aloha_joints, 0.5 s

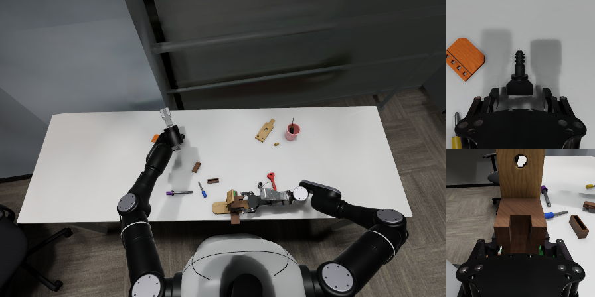R joints 62 57 -107 -97 54 -27 33, 304 -31 86, -1 97 -25, 100 1 0, 48. L joints -69 24 75 -47 -116 36 55, 655 267 42, 43 16 -89, 34 -94 0, 53. Camera 59 29 1159, 43 0 -90, -5 -100 -2
[-1.200, 0.410, 1.309, -0.813, -2.030, 0.636, 0.957, 0.80, 1.081, 0.987, -1.867, -1.689, 0.944, -0.474, 0.578, 0.72]

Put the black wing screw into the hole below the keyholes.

[-1.192, 0.375, 1.329, -0.734, -1.998, 0.634, 0.894, 0.80, 1.081, 0.987, -1.867, -1.689, 0.944, -0.474, 0.578, 0.07]
